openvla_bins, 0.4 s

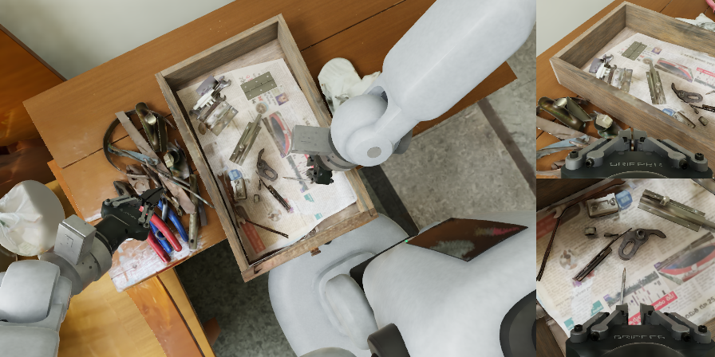R 84 -19 854, -18 15 97, 7 -98 16, 14. L -202 22 766, 37 -47 80, 85 52 -9, 4. Camera 906, 0 -17 -99

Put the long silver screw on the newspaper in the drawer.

126 133 138 127 129 131 35 128 128 128 128 128 128 10
